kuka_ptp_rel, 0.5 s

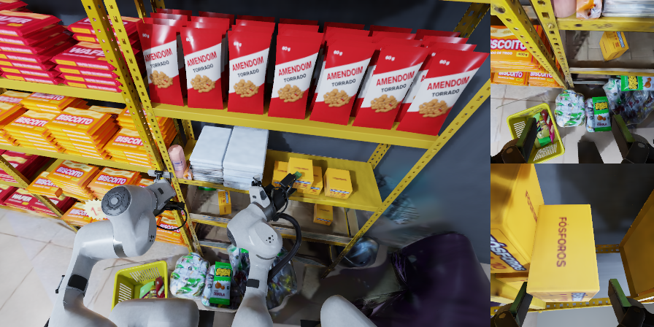R joints -43 -82 74 -144 -13 145 -3, 472 -130 465, 73 -68 0, 1 0 100, 91. L joints 5 -63 6 -161 1 127 11, 351 360 404, 49 0 -87, -1 -100 -1, 90. Camera -62 54 1146, 66 3 -75, 8 -100 3

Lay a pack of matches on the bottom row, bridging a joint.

R: PTP_REL {A1 5.13, A2 1.56, A3 -6.26, A4 -2.95, A5 -5.11, A6 -1.24, A7 -1.46}
R: GRIP(90.5)
